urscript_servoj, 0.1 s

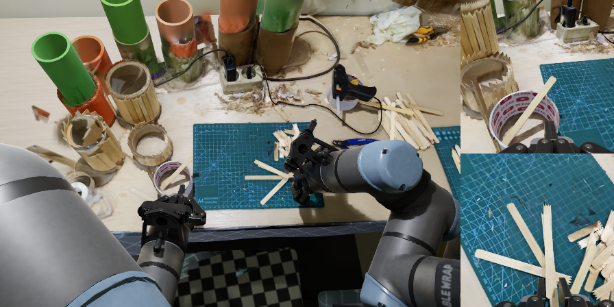R joints -33 -85 -156 -9 84 -4, 322 -186 41, 28 23 -93, 84 -52 13, 17. L joints -138 -127 -152 60 122 -24, 293 69 61, 83 -13 -54, -16 -99 0, 0. Camera 76 -4 767, 39 -5 -92, -5 -100 3
servoj([-0.5744, -1.4906, -2.7177, -0.1530, 1.4590, -0.0652]) # right
rq_move(205) # right
servoj([-2.4173, -2.2235, -2.6581, 1.0442, 2.1357, -0.4262]) # left
rq_move(255) # left

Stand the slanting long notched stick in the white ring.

servoj([-0.5770, -1.5489, -2.7254, -0.0864, 1.4606, -0.0686]) # right
rq_move(204) # right
servoj([-2.4173, -2.2221, -2.6578, 1.0411, 2.1357, -0.4262]) # left
